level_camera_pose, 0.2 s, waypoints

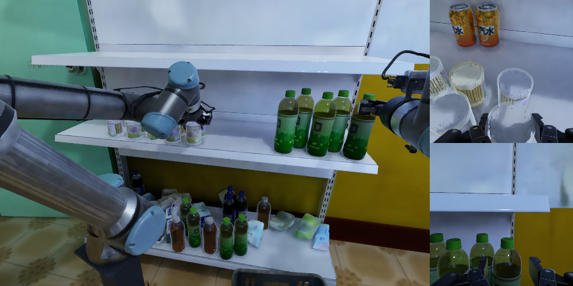R 425 150 585, 29 7 95, 96 0 -29, 56. L -81 288 814, 0 69 72, 100 0 0, 58. Camera 908, 0 40 92, 100 1 0
R606537396529507595596500471056 L480572454500569572600500500058

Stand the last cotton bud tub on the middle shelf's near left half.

L479573454499569572600500501018
